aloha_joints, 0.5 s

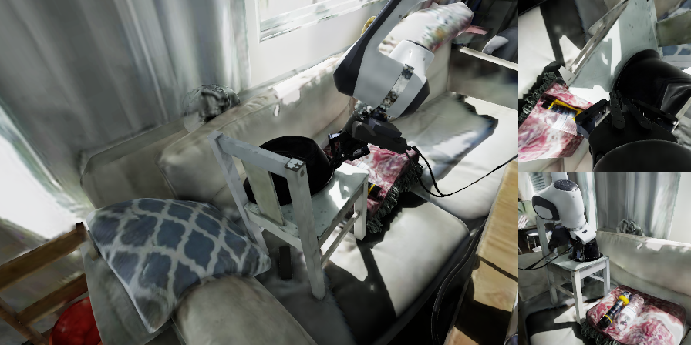R joints -33 40 34 -132 64 184 -22, 525 8 301, 27 29 -92, 72 57 39, 4. Camera 272 573 842, 51 -51 -69, -75 -66 -6
[-0.572, 0.698, 0.600, -2.299, 1.122, 3.208, -0.388, 0.05]

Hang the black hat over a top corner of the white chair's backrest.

[-0.478, 0.520, 0.490, -2.379, 1.089, 3.081, -0.279, 0.00]
